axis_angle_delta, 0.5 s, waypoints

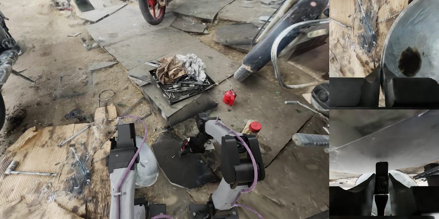R 272 -47 19, -11 36 -93, -99 -15 6, 24. L 191 274 160, 44 55 -71, 23 -83 -51, 4. Camera -53 64 763, 64 -2 -77, -2 -100 1

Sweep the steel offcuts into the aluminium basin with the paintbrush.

right position: 0.1 0.0 0.3; rotation: 0.18 -0.91 -0.37 1.0; gripper: 0.0
left position: 0.0 0.0 0.0; rotation: -0.84 0.07 -0.53 0.1; gripper: 0.0
